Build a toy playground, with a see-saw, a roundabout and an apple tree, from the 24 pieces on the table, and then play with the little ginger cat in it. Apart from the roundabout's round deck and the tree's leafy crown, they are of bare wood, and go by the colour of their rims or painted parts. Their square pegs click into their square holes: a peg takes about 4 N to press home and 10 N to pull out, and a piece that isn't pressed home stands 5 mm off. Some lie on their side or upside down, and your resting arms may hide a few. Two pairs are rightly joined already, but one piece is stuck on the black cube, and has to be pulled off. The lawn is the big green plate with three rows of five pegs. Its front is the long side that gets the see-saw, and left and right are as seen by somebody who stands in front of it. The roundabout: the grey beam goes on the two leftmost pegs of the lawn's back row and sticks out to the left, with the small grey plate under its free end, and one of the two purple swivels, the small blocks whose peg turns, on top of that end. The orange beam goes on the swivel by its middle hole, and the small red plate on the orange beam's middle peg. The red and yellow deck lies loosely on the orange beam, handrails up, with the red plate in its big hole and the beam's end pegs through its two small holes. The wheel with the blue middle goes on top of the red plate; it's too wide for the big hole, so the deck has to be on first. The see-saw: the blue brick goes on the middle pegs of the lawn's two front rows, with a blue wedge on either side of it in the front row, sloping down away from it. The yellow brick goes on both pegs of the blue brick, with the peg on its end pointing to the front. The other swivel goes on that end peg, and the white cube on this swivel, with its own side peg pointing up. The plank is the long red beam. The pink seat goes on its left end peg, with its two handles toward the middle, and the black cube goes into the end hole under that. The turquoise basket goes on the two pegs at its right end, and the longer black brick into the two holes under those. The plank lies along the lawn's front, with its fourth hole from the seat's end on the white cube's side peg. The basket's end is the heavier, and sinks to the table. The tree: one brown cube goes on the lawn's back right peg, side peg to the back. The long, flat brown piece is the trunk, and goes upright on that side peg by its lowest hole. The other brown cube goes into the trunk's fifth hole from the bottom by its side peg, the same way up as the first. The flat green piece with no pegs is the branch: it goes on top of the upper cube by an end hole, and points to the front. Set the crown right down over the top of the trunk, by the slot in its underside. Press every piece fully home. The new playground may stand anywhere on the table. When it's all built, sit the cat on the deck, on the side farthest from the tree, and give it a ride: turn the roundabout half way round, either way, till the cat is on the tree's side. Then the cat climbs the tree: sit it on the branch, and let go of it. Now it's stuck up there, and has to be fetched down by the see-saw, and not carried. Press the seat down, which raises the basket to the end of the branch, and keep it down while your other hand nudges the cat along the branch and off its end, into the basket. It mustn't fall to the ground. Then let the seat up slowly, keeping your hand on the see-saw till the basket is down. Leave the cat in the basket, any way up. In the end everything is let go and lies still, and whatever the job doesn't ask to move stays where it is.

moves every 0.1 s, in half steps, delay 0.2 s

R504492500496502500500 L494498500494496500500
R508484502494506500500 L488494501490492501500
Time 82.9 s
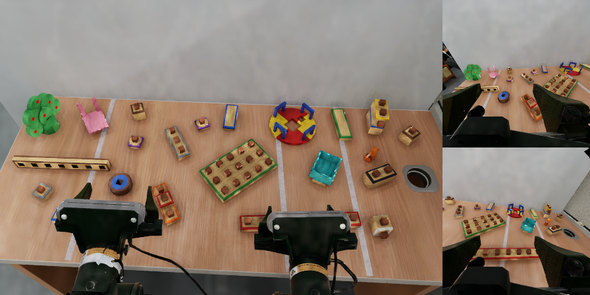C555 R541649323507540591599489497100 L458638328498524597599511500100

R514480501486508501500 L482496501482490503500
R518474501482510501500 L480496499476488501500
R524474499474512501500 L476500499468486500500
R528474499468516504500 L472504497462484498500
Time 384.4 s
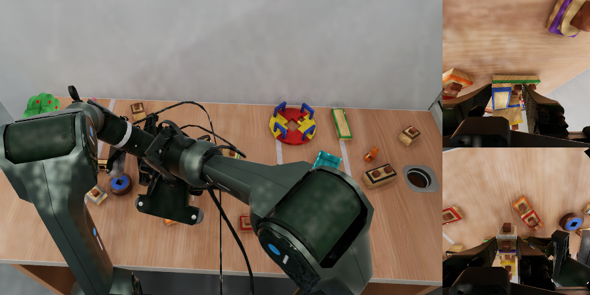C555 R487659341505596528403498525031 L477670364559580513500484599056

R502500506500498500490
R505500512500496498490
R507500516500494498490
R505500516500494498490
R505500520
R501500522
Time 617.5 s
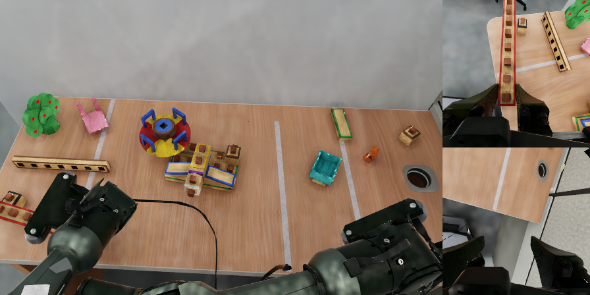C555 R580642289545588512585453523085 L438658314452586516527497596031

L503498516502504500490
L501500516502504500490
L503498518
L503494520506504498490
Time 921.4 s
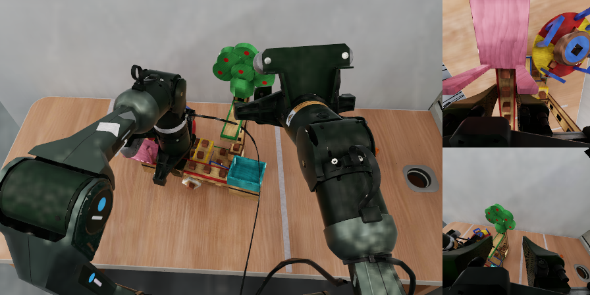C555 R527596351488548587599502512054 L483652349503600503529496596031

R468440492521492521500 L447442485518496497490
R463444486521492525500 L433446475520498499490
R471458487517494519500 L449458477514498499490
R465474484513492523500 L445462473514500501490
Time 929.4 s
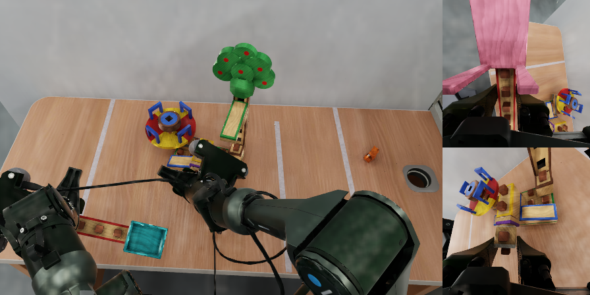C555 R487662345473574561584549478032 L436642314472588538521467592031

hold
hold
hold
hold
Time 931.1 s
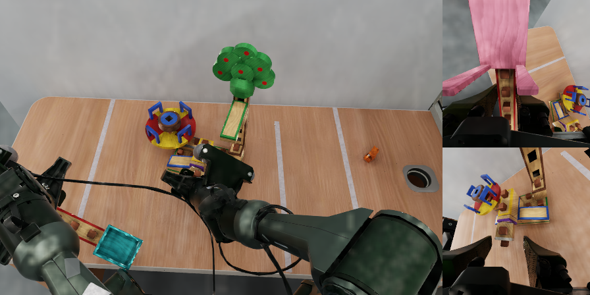C555 R491657341469569566583553483057 L427635316468587537542478588031

R486444469522476509500 L457520484469542526490
R477440473526470505500 L469532484473530517490
R469440478530464496500 L480542491486514509490
R465444480532460492500 L486548495492508506490
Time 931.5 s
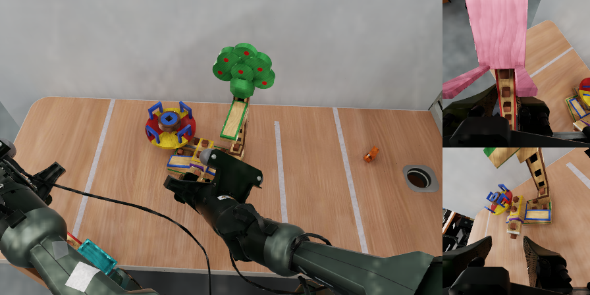C555 R490648336459559570581559497057 L420636315464588532561496579032

R465450482531458488500 L490536495494504504490
R463452482531458486500 L492522496
R463456482531460482500 L492510496
R463456484533462482500 L492508498
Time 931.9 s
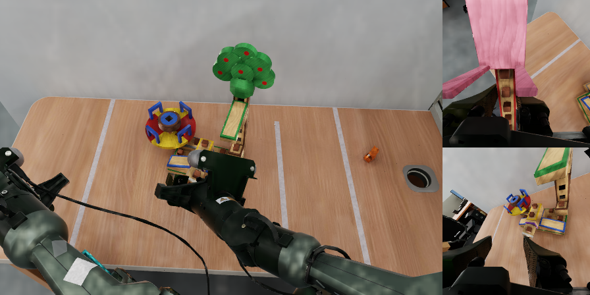C555 R485641334447551568581553524057 L419641314464588532563498578032

R465456486533464480500 L494510496
R465458484533462480500 L494508496
R467462484533462478500 L496508498
R469466484531464480500 L498504498
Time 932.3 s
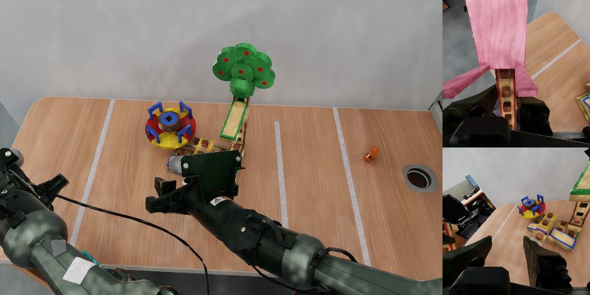C555 R481636332441547565580538546057 L419641314463588531563499578032

R471470485531464478500
R473472487531466476500
R475476487531466476500
R477480489531468474500
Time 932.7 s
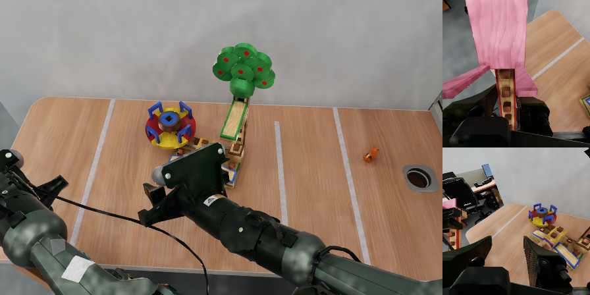C555 R477634330434545560573519566057 L418642314463588530563500577032

R479486489531468474500
R481488489531468472500
R483494491528468470500
R486496493528470470500
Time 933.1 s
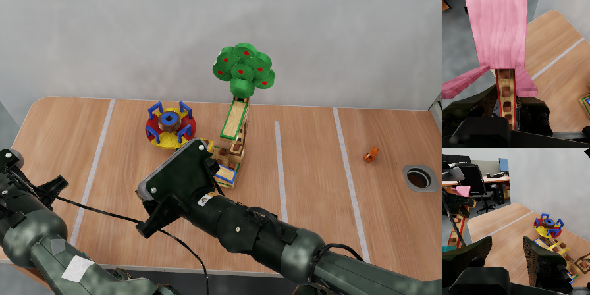C555 R474632328430546555561497579057 L418642314463588530563500577032

R488500493528470470500
R490500495528472468500
R492502494528472468500
R494504496526472469500
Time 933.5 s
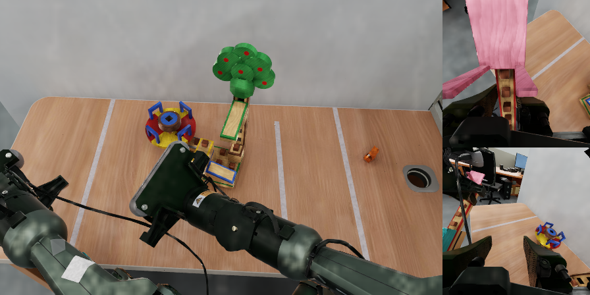C555 R472633327429550551545476586057 L418642314463588530563500577031

R496506498524474469500
R498508500524474467500
R500510502524474467500
R504512504524474467500
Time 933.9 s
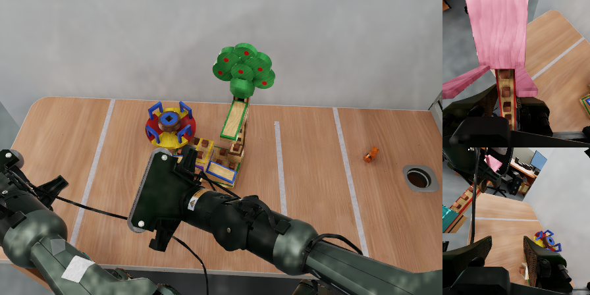C555 R471635326431555547524457587057 L418642314463588530563500577031

R506512506524476467500
R508514508524474467500
R511514509524476465500
R513514511524474465500
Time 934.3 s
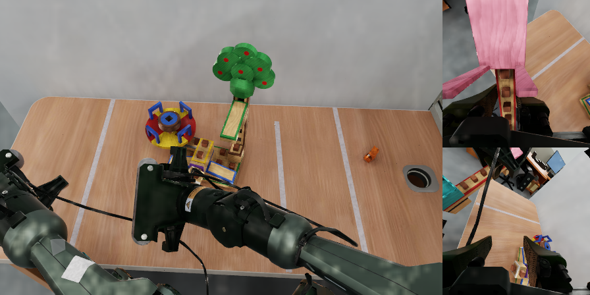C555 R472638326436562544502443582057 L418642314463588530563500577031

R515514513524476465500
R517516515522476465500
R519516517522476463500
R521516519522476463500
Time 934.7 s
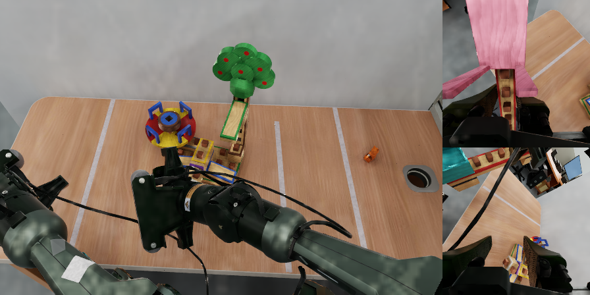C555 R475641328442569544478435573057 L418642314463588530563500577031

R523516519520478463500
R525516521520478463500
R529514524520478461500
R531514526520478461500
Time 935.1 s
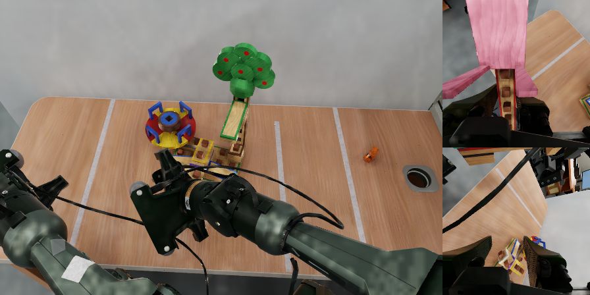C555 R478645330451575544455435561057 L418642314463588530563500577031

R532514528520478459500
R534514528518478459500
R536514530518478459500
R536512530516480461500
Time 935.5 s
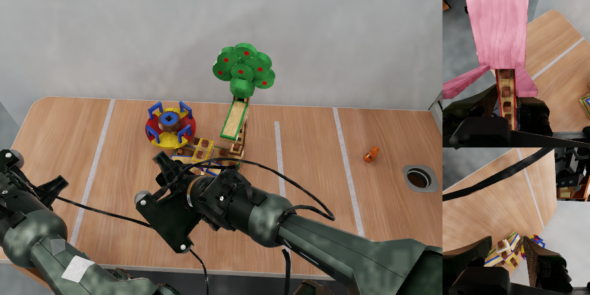C555 R483648334462580546434442547057 L418642314463588530563500577031

R525508525513486473500
R521506523511490477500
R519504521509492480500
R517504521507492482500
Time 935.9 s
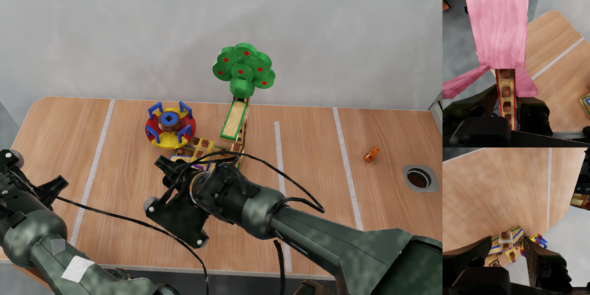C555 R487651337471582549420451535057 L418642314463588530563500577031

R517502519507494484500
R513504517505494488500
R511506515505494488500
R509506518503496490500
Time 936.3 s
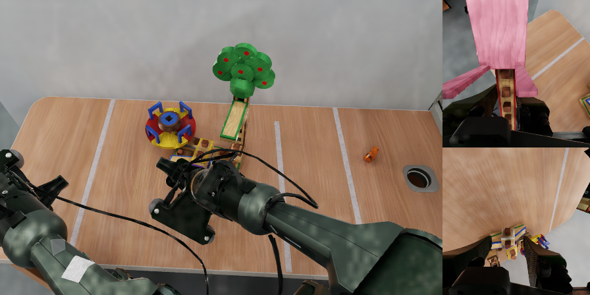C555 R489652339477583550414458529057 L418642314463588530563500577031

R505504516504496492500
R503500512504498496500
R501496510
R498494508
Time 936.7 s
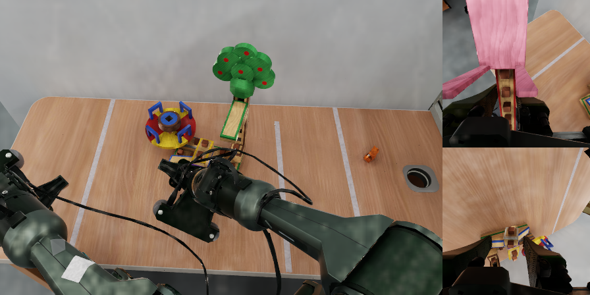C555 R491654341480584550411463527057 L418642314463588530563500577031

R498494506
R498494506
R498494506
R498494506
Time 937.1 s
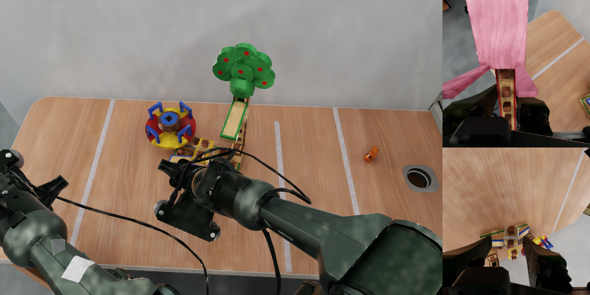C555 R491654341480584551411463526057 L418642314463588530563500577031

R498494504
R498496502
hold
hold
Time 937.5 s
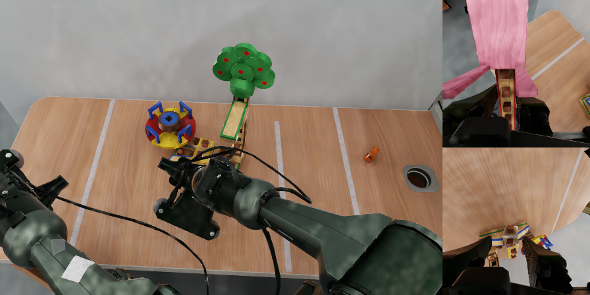C555 R491653342480583552411462526057 L418642314463588530563500577031

hold
R494514508498500504500
R489524515496500508500
R489524513496498508500
R490524509496498506500
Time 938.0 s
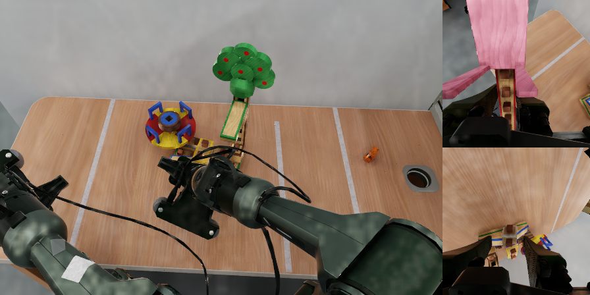C555 R490654343479583552412461527057 L418642314463588530563500577031

R494524506
R496526504
R498524504
R498522504
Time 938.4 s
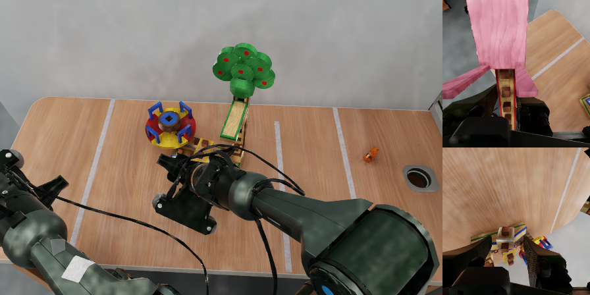C555 R488657346476583551413458526057 L418642314463588530563500577031

R500522504
R500518502
R502514500
R504510496
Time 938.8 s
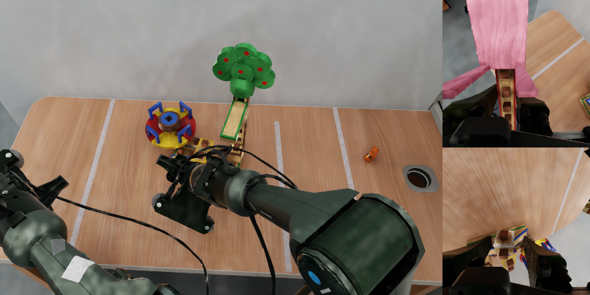C555 R487660347476583550413458526057 L418642314463588530563500577031

R504508496498500500460
R506508494498500498460
R506508494498500498460
R502504496498500500470
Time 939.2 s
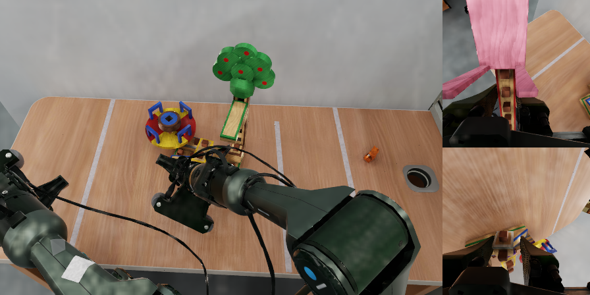C555 R487660347476583550413458526031 L418642314463588530563500577031

R502504496498500500470
R502504496498500500470
R502504496498500492490
R502502494495500484490
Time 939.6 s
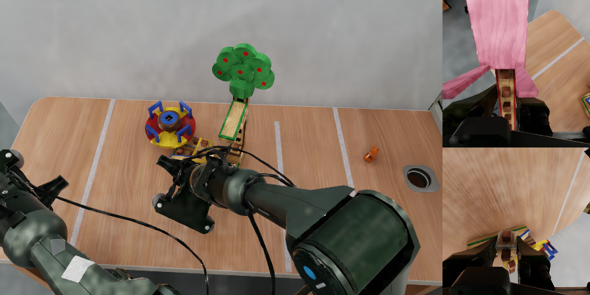C555 R487660347476583550413459526031 L418642314463588530563500577031

R504504496491502474490
R504502496488500467490
R506502496488500461490
R508504496486500457490
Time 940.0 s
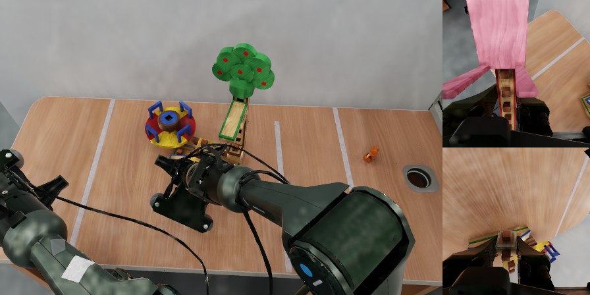C555 R487661347484586548409468527031 L418642314463588530563500577031

R508502496488500461490
R508502496488500465490
R508502496490500470490
R506500496493500476490
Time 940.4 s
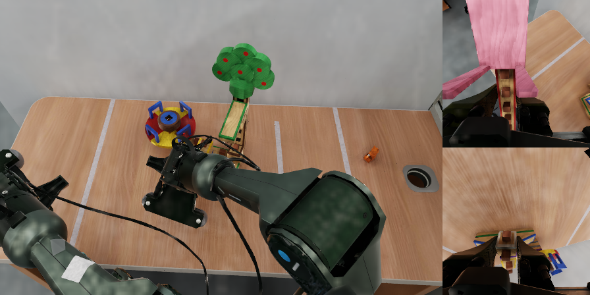C555 R488661347501591542405488529031 L418642314463588530563500577031

R504500498495500484490
R504500498495500490490
R504500498498500492490
R504500498498500494490
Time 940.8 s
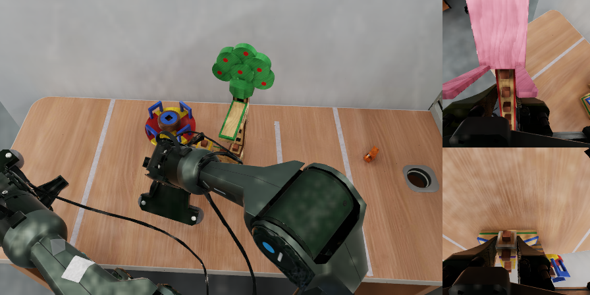C555 R488661347509591540404496529031 L418642314463588530563500577031

R502500496
R504500498
R504500498
hold
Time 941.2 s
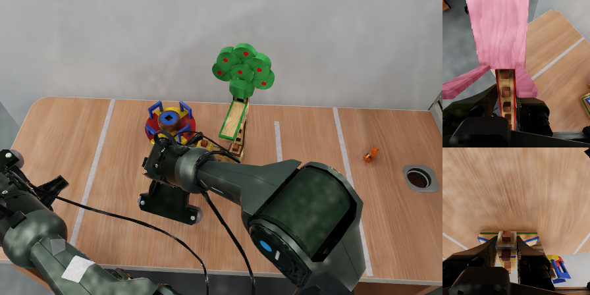C555 R488661347510591540404498529031 L418642314463588530563500577031

hold
hold
R502500498500500500528
R502502498500500500528
R502500498500500500524
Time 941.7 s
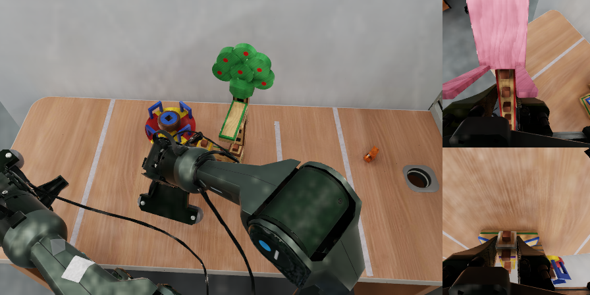C555 R488661347511591539404499529033 L418642314463588530563500577031

R496500500500500502506
R496500500
R496500502
R496500502
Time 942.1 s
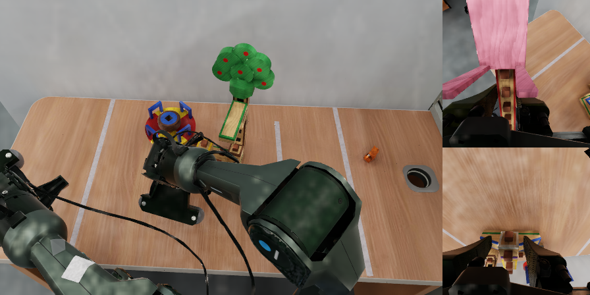C555 R489661346512591539404500529057 L418642314463588530563500577031

R496500502
hold
R495478490
R493454480
R493436474502500502500
R493426474502504504500
R501436472504510508500 L500482508506500504490
R506446468505514512500 L501464514510500507490
R518456459507522520500 L505452526516498507490
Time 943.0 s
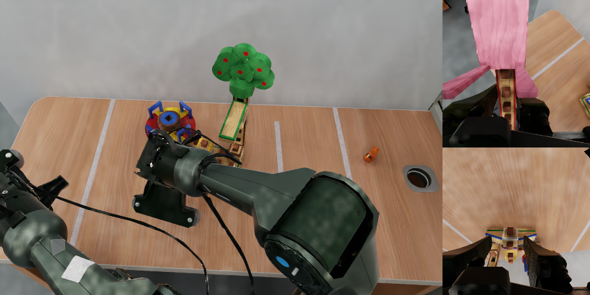C555 R488652341511592539404499530057 L418642314463588530563500577031

R526464453507530524500 L510444536520498505490
R533476448505534528500 L522448545522498497490
R535482448506538532500 L531452550520496491490
R537490450504538534500 L543462560519496481490
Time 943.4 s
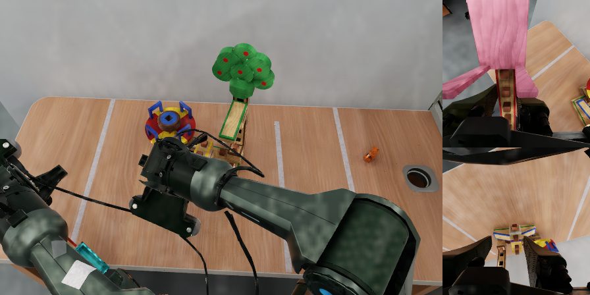C555 R491646335505591542410487541057 L419635319461584537563495577031

R538494452504538534500 L552470567517494475490
R524496469503526524500 L539480548511494479490
R519500473503524524500 L544490546507494478490
R519502471503524526500 L555496549503494474490
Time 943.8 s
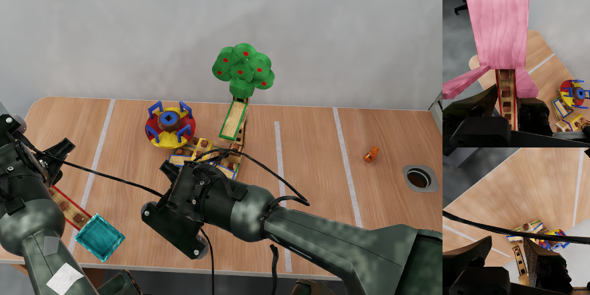C555 R498645327500591543423473558057 L426630328469584544560481578031

R517502475503522524500 L553496547503494476490
R519506475501524526500 L556500545499492474490
R521508475501526528500 L562506545495492472490
R519508475501524526500 L560504541495492474490
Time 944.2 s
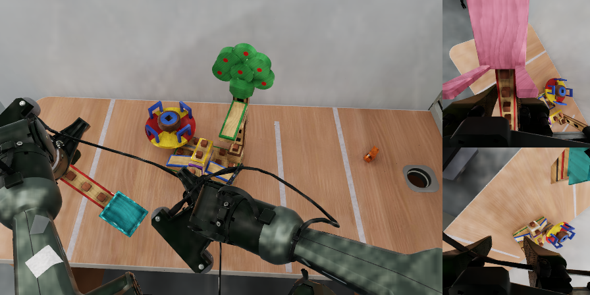C555 R501646322496590544433465566057 L434631336479587544555474579031

R517510475501524526500 L566508537491492476490
R517510477501524526500 L574512536489492477490
R517510479501524526500 L576514534487492477490
R517512481499522526500 L578518528483490479490
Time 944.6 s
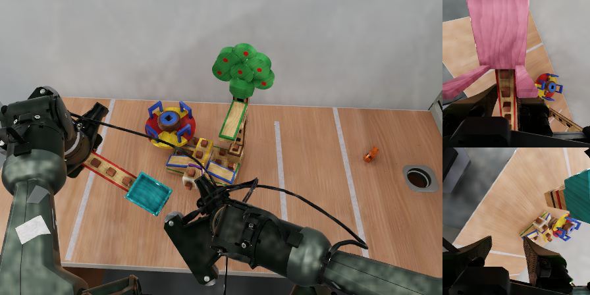C555 R506649317490589545448457574057 L445632343490592539549471582031

R515514481499522526500 L581520524481488481490
R513512483501520524500 L575520518481490483490
R511510485499518522500 L575522514481490487490
R509508487499516522500 L577524510479490489490
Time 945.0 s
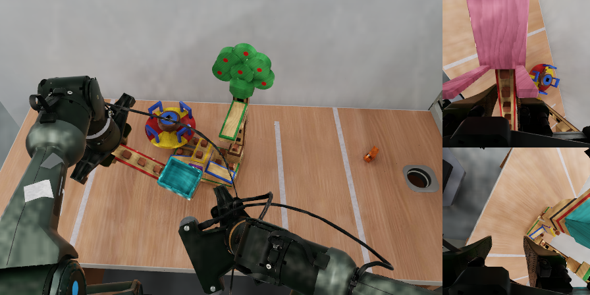C555 R509652314485588545463453580057 L457636347498596529542474587031

R504502494501510516500 L582528506476488491490
R500500498501508510500 L578530502476488493490
R496496502502504506500 L554520497482492495490
R496496502 L544518494484492499490
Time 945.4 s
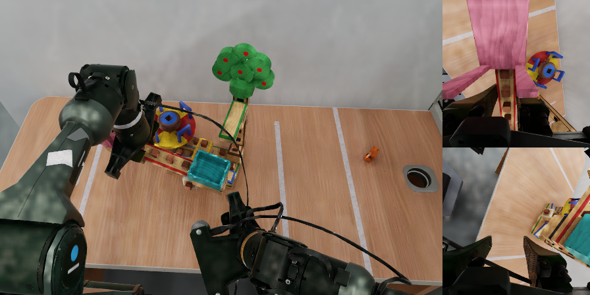C555 R511653312481587546471450582057 L469641349501598517537483591031

R496496504 L540516494486494499490
R498494504 L542518492486494501490
R498494504 L536516492486496501490
R498496504 L524508493490496501490
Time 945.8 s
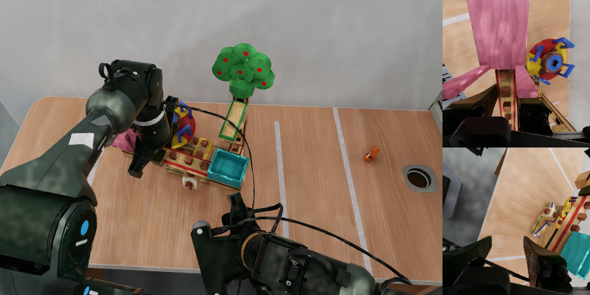C555 R511653312481587546473450582057 L476645350501599511534490594031

R498498502 L518506493490498501490
L516506493492498500490
L518508493490498501490
L518510491490498503490
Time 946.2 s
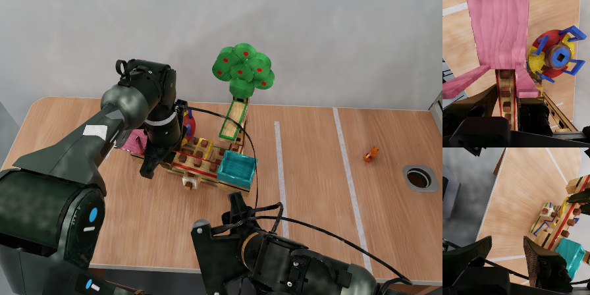C555 R511653312480586547473449582057 L479647350500600506533494594031

L518510491490498503490
L516508491490498503490
L512502493492498500490
L508498494494498500490
